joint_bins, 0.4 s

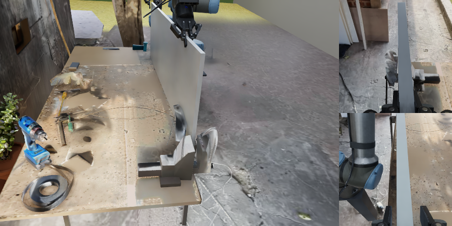R joints -22 -79 -108 -41 104 -14, 273 106 408, 4 70 -71, 100 -5 0, 40. L joints -17 -117 -57 -50 101 -10, 329 1169 469, 4 74 -67, 100 -6 -1, 18. Camera 681 2200 804, -23 -82 -53, -97 24 6

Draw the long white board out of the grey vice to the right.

128 128 128 128 128 128 115 128 128 126 129 128 128 0
